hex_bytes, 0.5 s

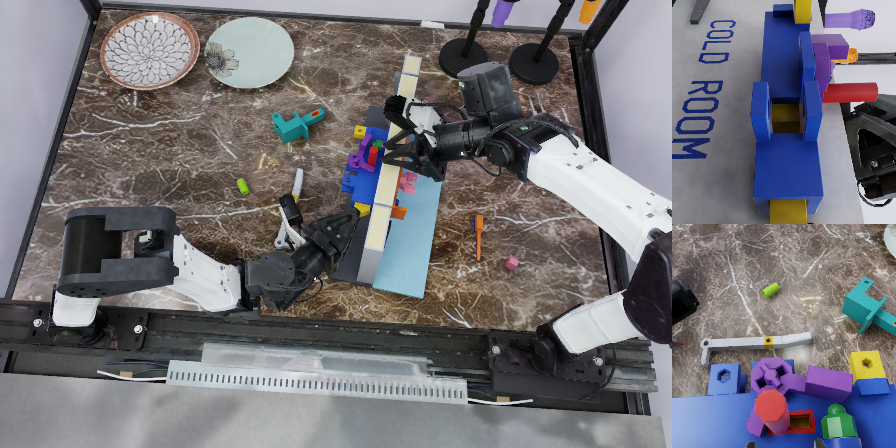R 103 725 432, -81 57 16, 24 7 97, 23. L 44 781 341, 67 -1 74, 0 -100 0, 16. Camera 926, 2 92 39, 100 -2 0

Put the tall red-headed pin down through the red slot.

7D98077C67F47EE812C2C7F38027FA7F88007F7FFF
